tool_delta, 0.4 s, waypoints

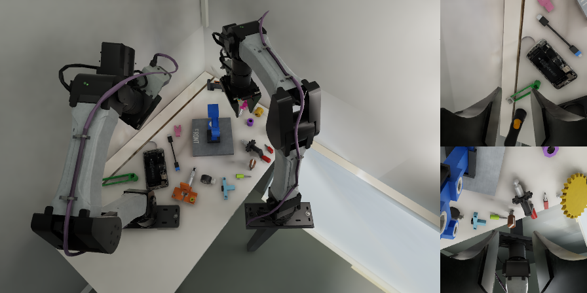R 77 672 483, 1 100 -2, 94 0 34, 41. L -221 593 404, 4 86 50, 79 28 -55, 36. Camera 837, 1 88 47, 100 -1 0

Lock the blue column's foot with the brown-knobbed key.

R461524503485507495501 L501500500499501501499
